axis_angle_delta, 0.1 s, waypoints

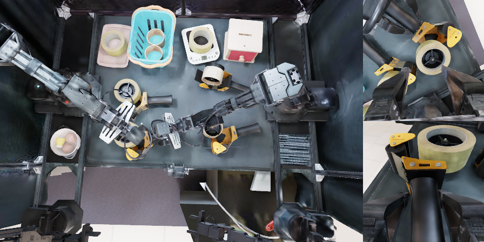R -187 107 41, -26 78 -56, 95 30 -3, 43. L -164 198 167, -9 -15 -98, -85 53 0, 62. Camera -280 -4 959, 18 0 -98, 3 -100 0

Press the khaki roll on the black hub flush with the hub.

right position: 0.1 -0.8 -1.1; rotation: -0.98 -0.11 -0.17 1.8; gripper: 6.5
left position: -1.0 3.2 -4.3; rotation: 0.15 -0.10 -0.98 3.2; gripper: 6.5
